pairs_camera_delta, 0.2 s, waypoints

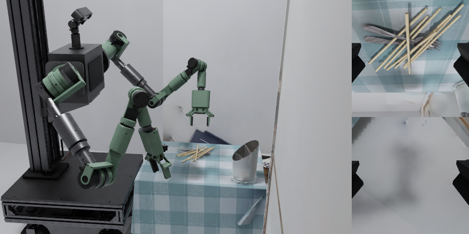R -52 221 1509, 27 91 32, 53 14 -84, 75. L 128 50 2137, -5 99 -12, 99 3 -13, 75. Camera 901, 0 -94 -34

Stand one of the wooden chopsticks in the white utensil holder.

R: rotation rx=+0.0 ry=+0.0 rz=-0.1 | L: position x=-1 y=+15 z=+5 rotation rx=+0.1 ry=+0.6 rz=+0.1
